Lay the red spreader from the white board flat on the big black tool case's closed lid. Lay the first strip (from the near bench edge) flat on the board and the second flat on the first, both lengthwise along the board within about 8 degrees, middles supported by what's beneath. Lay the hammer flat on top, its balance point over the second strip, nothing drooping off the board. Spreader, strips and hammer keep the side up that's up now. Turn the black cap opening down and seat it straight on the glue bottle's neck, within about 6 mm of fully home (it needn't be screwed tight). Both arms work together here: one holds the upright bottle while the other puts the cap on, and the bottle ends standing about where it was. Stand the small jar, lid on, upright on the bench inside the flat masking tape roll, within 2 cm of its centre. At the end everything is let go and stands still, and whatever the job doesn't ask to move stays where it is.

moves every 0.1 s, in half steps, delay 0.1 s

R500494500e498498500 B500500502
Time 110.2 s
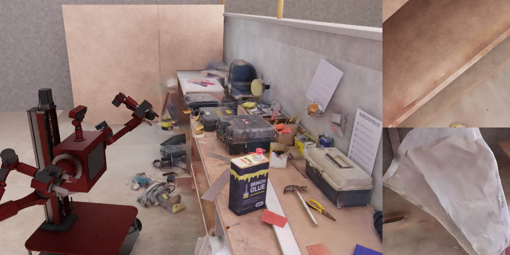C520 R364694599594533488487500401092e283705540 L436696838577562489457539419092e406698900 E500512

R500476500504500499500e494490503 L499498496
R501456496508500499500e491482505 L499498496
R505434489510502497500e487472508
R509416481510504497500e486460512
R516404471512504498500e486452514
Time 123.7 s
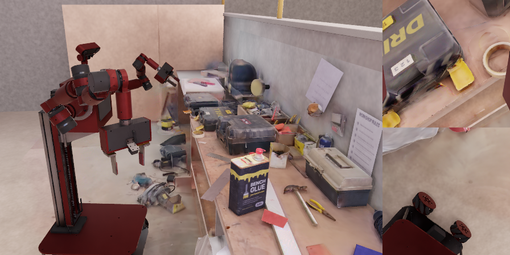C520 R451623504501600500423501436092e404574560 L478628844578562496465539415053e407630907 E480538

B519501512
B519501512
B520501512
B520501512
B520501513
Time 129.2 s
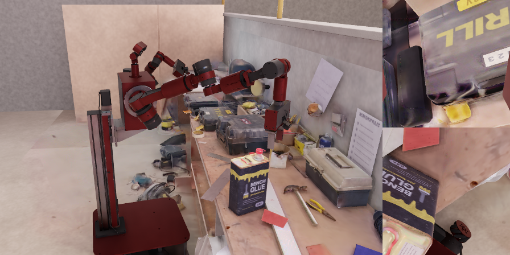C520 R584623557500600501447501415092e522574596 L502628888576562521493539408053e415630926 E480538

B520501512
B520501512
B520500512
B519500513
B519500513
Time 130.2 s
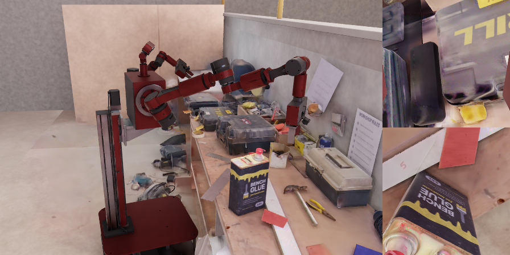C520 R605623570500600501452501412092e541574605 L505628897574562525498539408053e416630929 E480538

B520500513
B514500509
B509500506
hold
hold
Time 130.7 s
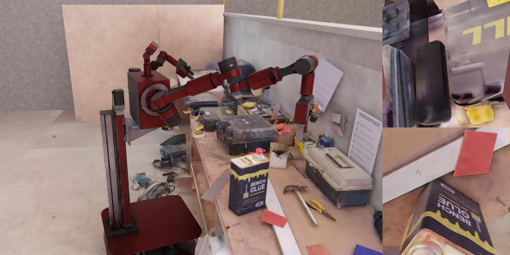C520 R614623576500600501454501411092e549575610 L506628900574562527501539408053e416630930 E480538

hold
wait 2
R504504496e504502504
R518518486500502494500e508508506
R532538472502506488500e514516510
R538558460502508484500e518520516
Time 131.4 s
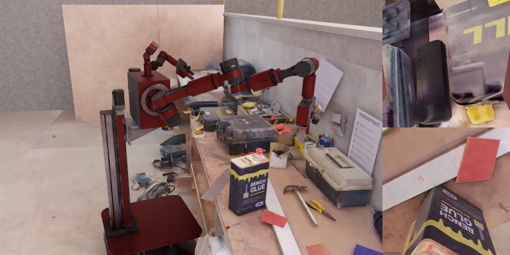C520 R618627574505600501453504412092e551577611 L506628900574562527501539408053e416630930 E480538

R537580450502510484500e524526522
R525604446500512486500e524530522
R505628446500514492500e526530526
R481652452500516498500e524536518
R458668463500512504500e522536520
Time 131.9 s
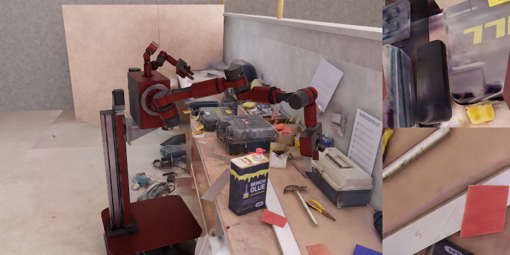C520 R623653561516599501444510417092e556584616 L506628900574562527501539408053e416630930 E480538

R434674483500510510500e520536518
R418666501500508516500e518532518
R414652517502504518500e514530512
R418624523502500516500e512524510
R434592523502500512500e508516508
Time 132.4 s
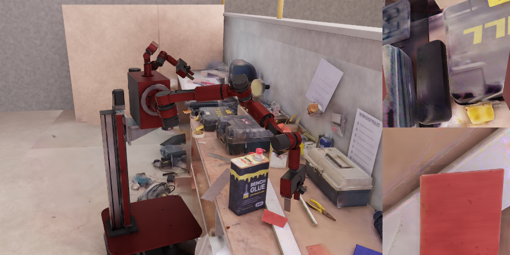C520 R605697560505600500439503421092e561593620 L506628900574562527501539408053e416630930 E480538

R462552518502500508500e504508504
R484518506e502502502
R496502500
hold
hold
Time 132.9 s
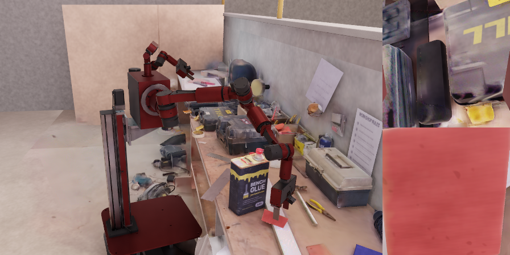C520 R597707562500600501439501421092e562595621 L506628900574562527501539408053e416630930 E480538

hold
R500516500e502508500
R500546500500498500500e506528496
R500550500e506532496
R498524498e504516500
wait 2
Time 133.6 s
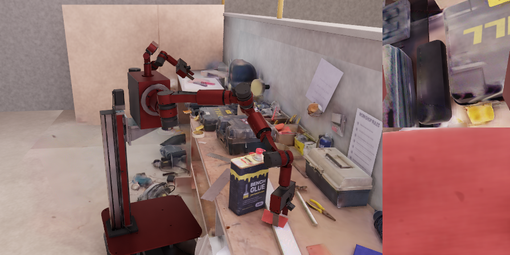C520 R597714562500600501439501421092e563600620 L506628900574562527501539408053e416630930 E480538

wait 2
R500506502
R500514502
R500508502
R500504500
R500504500
